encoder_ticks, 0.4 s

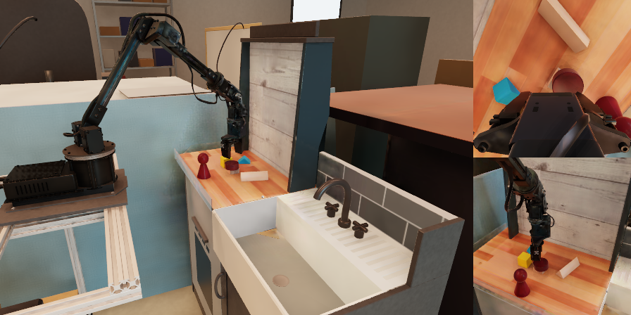R joints 20 35 1 1 53 76, 359 129 57, -1 0 -100, -84 -54 1, 49. Camera 65 -680 362, 33 88 -35, 94 -35 0
2272,2451,2059,2064,2654,2912,49

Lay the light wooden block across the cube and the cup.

2208,2447,2049,2064,2665,2678,49
